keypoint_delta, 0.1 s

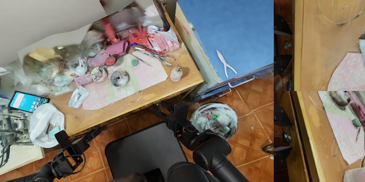R -18 828 64, -54 65 54, 84 42 34, 49. L -364 827 -72, 18 89 43, 87 -34 35, 46. Camera 769, -16 97 17, 99 16 0

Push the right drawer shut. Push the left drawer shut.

R500498502503501502496497499 L499499502503499503495502500
